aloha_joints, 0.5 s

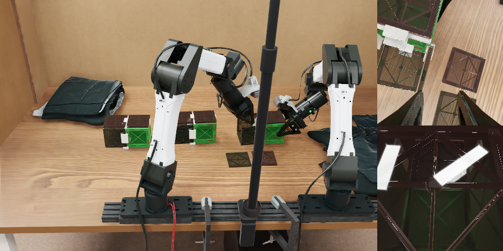R joints -4 129 85 -57 -49 -105, 379 -158 43, -6 75 -66, 100 8 1, 78. L joints -33 107 79 -41 27 31, 312 -42 122, 2 -56 -83, -93 -31 19, 33. Camera -862 171 862, 84 -1 -54, -1 -100 0
[-0.583, 1.875, 1.374, -0.715, 0.478, 0.540, 0.36, -0.072, 2.249, 1.488, -0.999, -0.847, -1.836, 0.84]

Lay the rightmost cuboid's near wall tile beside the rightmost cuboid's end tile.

[-0.617, 1.993, 1.481, -0.709, 0.389, 0.809, 0.38, -0.072, 2.249, 1.488, -0.999, -0.847, -1.836, 0.75]
